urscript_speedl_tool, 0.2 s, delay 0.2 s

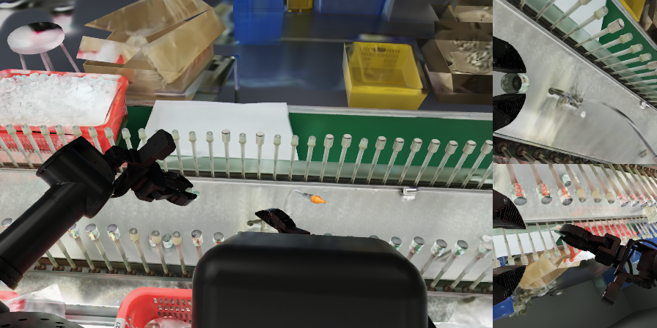R 32 674 435, -57 32 76, 17 -86 48, 44. L -141 783 603, 59 75 31, 39 8 -92, 26. Camera 1063, 0 75 67, 100 0 0

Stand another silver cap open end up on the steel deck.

speedl(in_tool([0.002, -0.003, -0.011, 0.07, 0.01, 0.00]), a=5) # right
rq_move(148) # right
speedl(in_tool([-0.109, 0.021, 0.080, -0.21, -0.60, 0.28]), a=5) # left
rq_move(218) # left
